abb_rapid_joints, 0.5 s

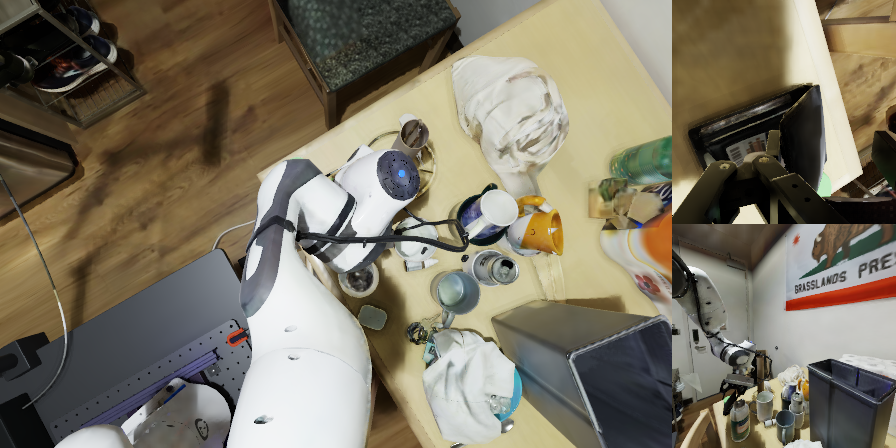R joints -12 31 36 -124 -3 133 -45, 428 250 86, -35 14 -93, -86 33 38, 63. Camera 431 164 938, 2 4 -100, 86 -51 0
MoveAbsJ [-11.8,30.7,35.7,-123.7,-2.8,133.2,-45.4], vmax, fine, tool0;
g_MoveTo 62.6;

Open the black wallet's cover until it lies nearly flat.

MoveAbsJ [-12.8,21.3,39.0,-135.6,-5.1,143.8,-48.2], vmax, fine, tool0;
g_MoveTo 40.6;
